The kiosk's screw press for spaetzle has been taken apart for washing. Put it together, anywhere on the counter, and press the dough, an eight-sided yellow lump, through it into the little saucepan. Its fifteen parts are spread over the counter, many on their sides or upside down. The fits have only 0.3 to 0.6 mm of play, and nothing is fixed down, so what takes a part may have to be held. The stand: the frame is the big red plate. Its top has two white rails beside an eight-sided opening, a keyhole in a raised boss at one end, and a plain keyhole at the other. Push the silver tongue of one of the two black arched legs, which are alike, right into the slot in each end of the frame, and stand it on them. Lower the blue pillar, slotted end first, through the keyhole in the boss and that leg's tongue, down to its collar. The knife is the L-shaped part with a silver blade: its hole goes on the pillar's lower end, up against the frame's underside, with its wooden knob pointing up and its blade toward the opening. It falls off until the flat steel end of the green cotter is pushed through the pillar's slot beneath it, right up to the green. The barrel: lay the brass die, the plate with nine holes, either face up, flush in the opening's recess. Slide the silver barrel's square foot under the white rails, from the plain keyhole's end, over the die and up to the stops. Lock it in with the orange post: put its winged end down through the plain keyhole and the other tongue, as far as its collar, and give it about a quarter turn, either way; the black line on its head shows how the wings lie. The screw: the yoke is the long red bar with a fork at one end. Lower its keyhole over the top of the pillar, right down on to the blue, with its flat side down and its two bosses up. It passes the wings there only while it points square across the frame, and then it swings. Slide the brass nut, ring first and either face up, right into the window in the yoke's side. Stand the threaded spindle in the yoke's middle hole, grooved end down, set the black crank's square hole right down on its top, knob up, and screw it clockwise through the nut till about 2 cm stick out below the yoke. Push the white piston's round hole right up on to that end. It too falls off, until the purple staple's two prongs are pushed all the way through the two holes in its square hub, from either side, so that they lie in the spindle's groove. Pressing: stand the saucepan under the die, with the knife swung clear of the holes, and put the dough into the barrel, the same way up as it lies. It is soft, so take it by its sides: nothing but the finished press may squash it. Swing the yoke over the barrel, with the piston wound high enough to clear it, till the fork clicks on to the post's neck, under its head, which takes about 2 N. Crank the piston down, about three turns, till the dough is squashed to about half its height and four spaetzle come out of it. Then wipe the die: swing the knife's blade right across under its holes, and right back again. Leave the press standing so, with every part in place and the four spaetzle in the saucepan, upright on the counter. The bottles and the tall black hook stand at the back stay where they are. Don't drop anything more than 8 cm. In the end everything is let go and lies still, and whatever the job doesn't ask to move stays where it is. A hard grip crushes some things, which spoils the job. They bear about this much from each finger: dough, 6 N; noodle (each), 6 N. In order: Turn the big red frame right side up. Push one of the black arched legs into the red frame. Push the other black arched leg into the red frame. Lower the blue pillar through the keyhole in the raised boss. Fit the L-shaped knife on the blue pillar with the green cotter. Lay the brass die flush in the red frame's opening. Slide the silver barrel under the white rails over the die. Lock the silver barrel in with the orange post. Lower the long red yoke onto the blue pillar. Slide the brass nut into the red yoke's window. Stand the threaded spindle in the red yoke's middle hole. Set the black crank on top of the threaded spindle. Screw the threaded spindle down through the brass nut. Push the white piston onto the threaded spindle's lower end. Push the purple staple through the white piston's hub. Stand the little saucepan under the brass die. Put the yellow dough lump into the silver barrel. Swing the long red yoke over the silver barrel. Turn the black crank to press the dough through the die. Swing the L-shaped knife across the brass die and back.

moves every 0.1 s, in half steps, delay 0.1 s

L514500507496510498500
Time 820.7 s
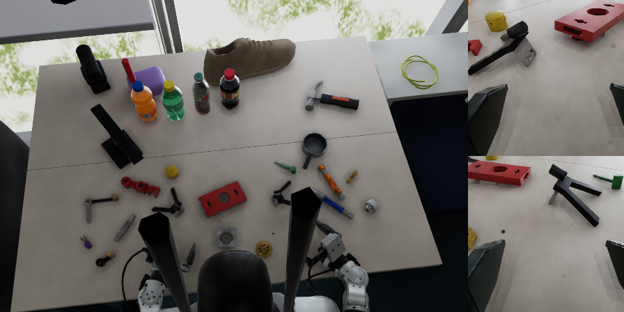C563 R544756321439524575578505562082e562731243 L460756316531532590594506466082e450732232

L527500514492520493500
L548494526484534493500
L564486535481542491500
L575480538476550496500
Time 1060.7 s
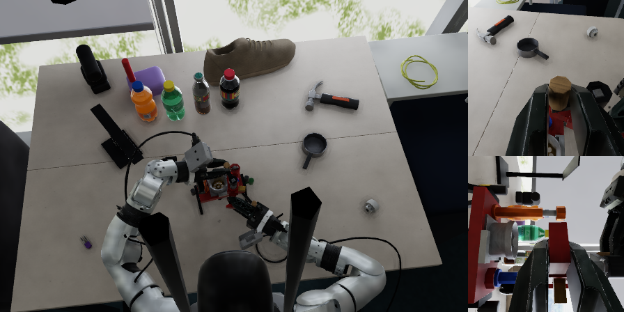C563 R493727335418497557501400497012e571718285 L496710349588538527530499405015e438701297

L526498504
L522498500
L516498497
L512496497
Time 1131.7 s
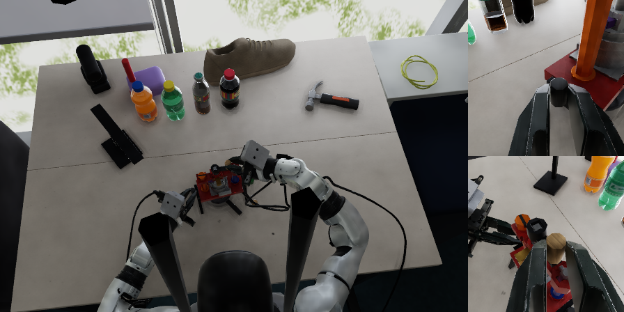C563 R493712351417544535537497593014e560701304 L469745347548526584587500450013e430725267

R486508467
R482508469
R482508473
R482508479
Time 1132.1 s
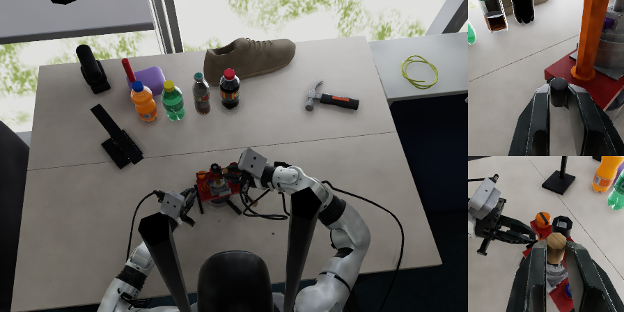C563 R490713345416545532535499594014e561703303 L469745347548526584587500450013e430725267

R483508485
R481506489
R479506490
R476506494
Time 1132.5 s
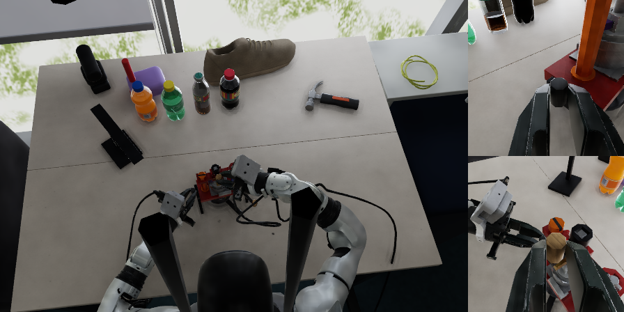C563 R486713342416544532536499593014e559704304 L469745347548526584587500450013e430725267

R474506496
R474506498
R474508502
R474506504
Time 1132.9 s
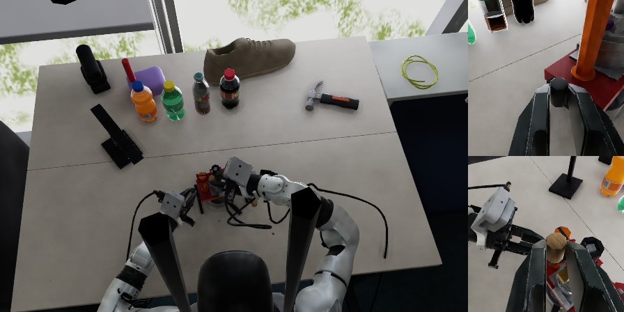C563 R482713342417544534537498593014e556705306 L469745347548526584587500450013e430725267

R473506508
R475508512
R475508514
R479506518
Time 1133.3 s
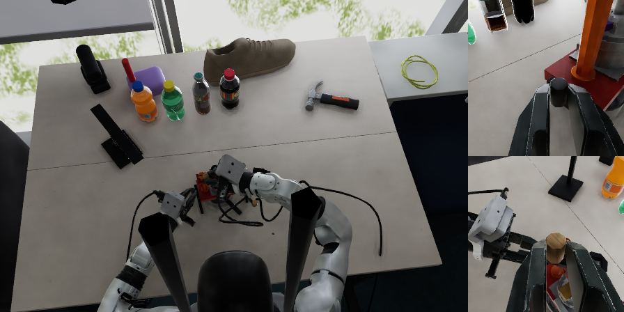C563 R478714345417545534537499593014e552704308 L469745347548526584587500450013e430725267

R480506521
R482506523
R484506525
R488504525
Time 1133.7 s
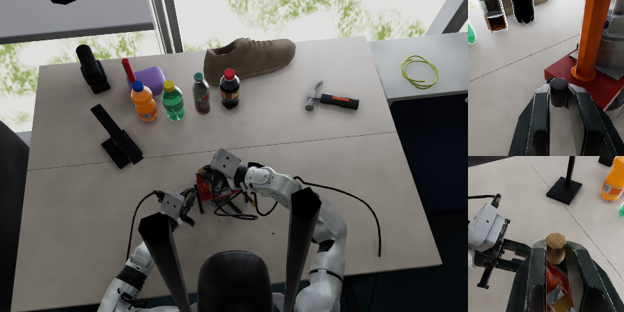C563 R476714348417545533537499593014e549703309 L469745347548526584587500450013e430725267

R492504527
R496504528
R500504530
R504504530
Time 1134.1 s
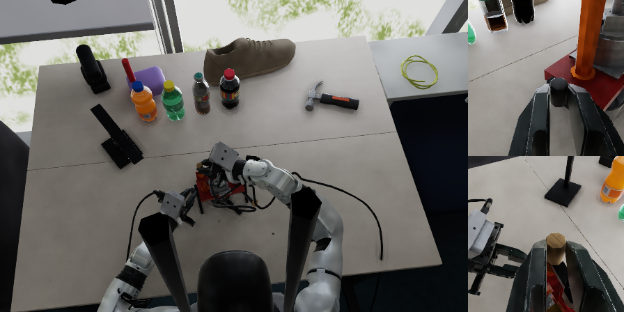C563 R475714351416545531535501594014e547702310 L469745347548526584587500450013e430725267

R508504531
R514504531504502496490
R520504532506504496490
R526504532506506496490
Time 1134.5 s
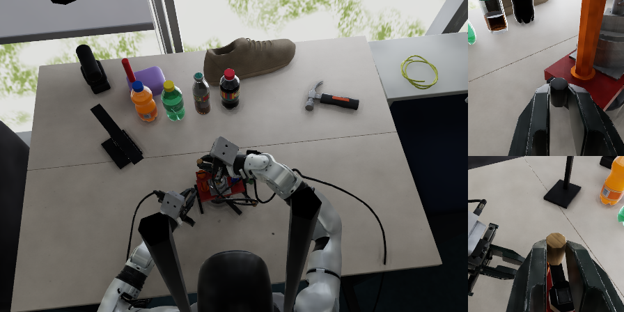C563 R476714354415544529533501594014e546700310 L469745347548526584587500450013e430725267

R530504530504506496490
R536504527504506496490
R536504523502506494490
R531504514502504494490
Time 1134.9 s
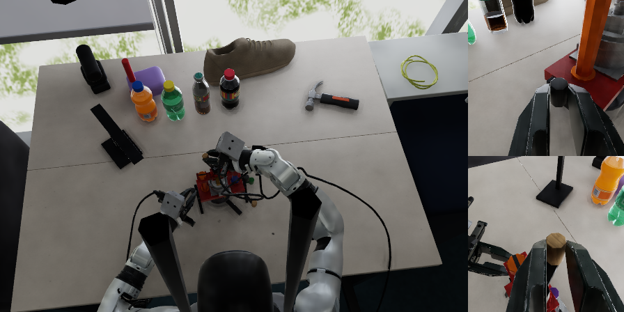C563 R480714358416544532535499594014e547700310 L469745347548526584587500450013e430725267

R523508508
R516508505
R510508505
R508508505
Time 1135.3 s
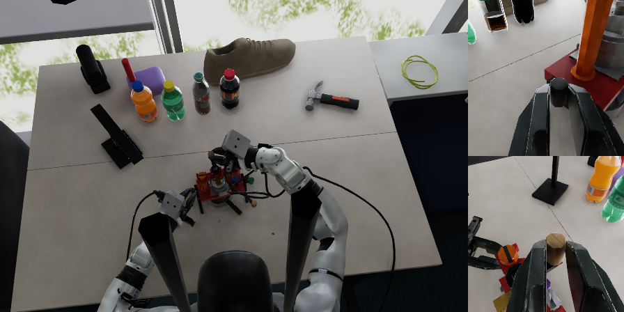C563 R482713359416544532535499594014e549700309 L469745347548526584587500450013e430725267

R508508505
R508508505
R508508505
R508508505
R506508504
R506508504
R506508504
R506508504
R506508504
R506508504
R506508504500502496514
R506508504500502496514
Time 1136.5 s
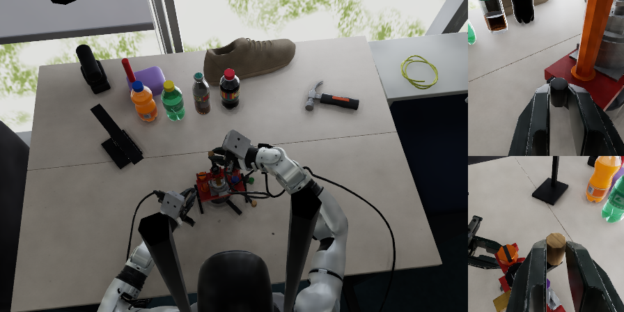C563 R483714359416544532535499594016e549700309 L469745347548526584587500450013e430725267

R506508504500502498511
R500494504
R498494502
R498496502
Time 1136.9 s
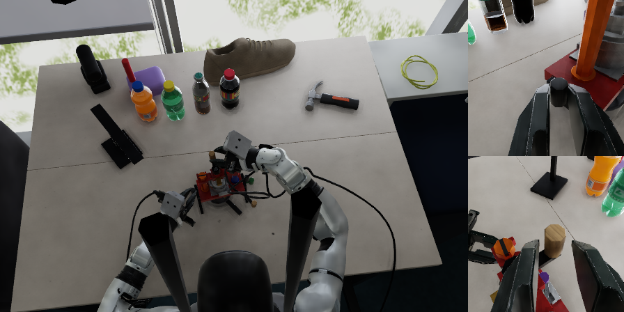C563 R483715359417546532536499593026e550700309 L469745347548526584587500450013e430725267

R498496500
R510488497
R521480492
R531470486502496498500
R531464482506490498500
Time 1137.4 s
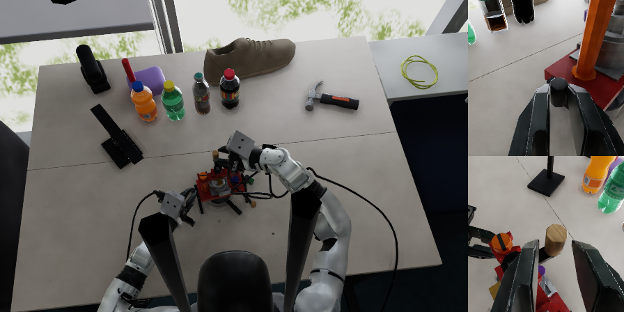C563 R489716358420550533537498593026e553698308 L469745347548526584587500450013e430725267

R532460474523468492500
R536460469537450485500
R536474469550436474500
R533486466554430470500
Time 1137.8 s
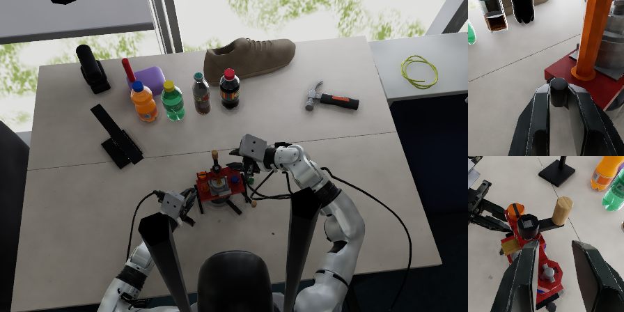C563 R495713353418553521514484598026e557696306 L469745347548526584587500450013e430725267

R528500468557428468500
R528506470557428466500
R526510470557426466500
R526512472557426466500
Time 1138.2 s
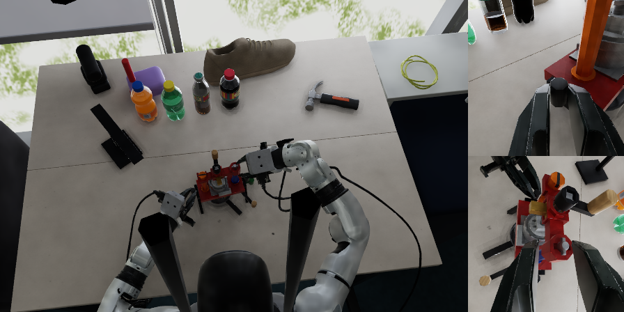C563 R501717348425567504468459585026e558695306 L469745347548526584587500450013e430726267

R522516472557424466500
R522518472557426466500
R520522471555426466500
R520524473555426466500
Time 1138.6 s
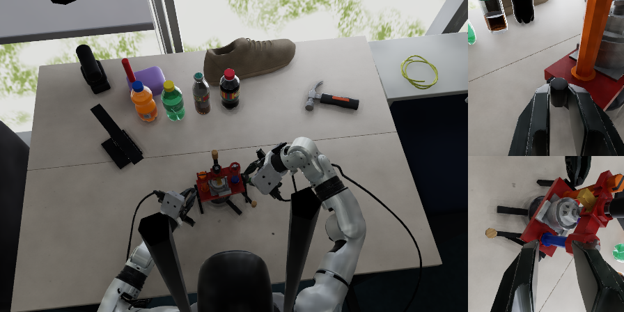C563 R507723343442581497429450549026e556694307 L469745347548526584587500450013e430726267

R518526475555426468500e496472502
R520528477555426466500e502468498
R520536475551426466500
R516542473549426465500
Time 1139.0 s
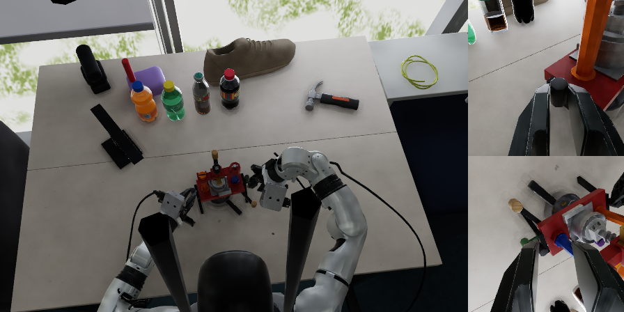C563 R511731338463593504407464494026e556693307 L469745347548526584587500450013e430726267

R513542481551426466500
R511542487553428466500
R504538494546438471500
R498534500540446477500
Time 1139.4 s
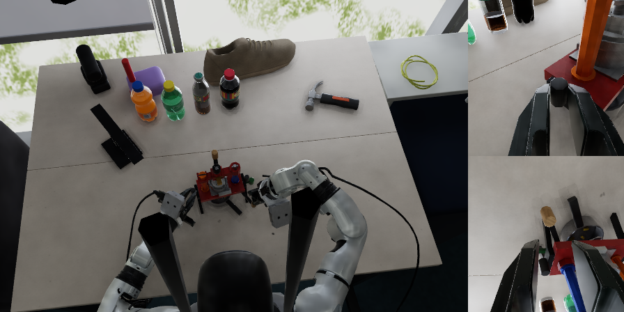C563 R514739336478596515412487455026e557696306 L469745347548526584587500450013e430726267

R494524506529462486500
R491516509521472492500
R493502510512486497500e496496502
R494494506506492498500e498488502
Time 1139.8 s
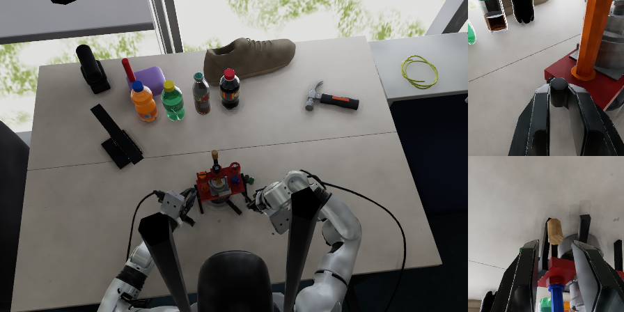C563 R513745336481595523420498440026e556701306 L469745347548526584587500450013e430726267

R500492502
R496494498
R496492498
R496490500
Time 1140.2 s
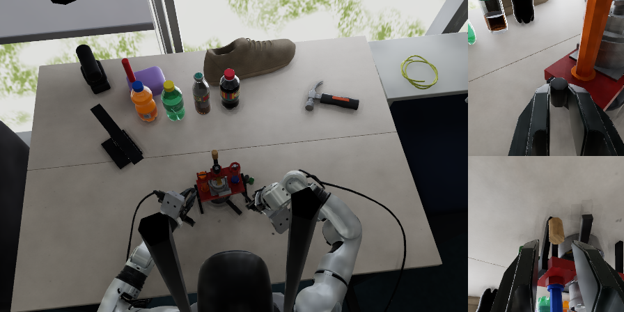C563 R513745337482595524420500440026e556700307 L469745347548526584587500450013e430726267

R498492500
R500494500
hold
hold
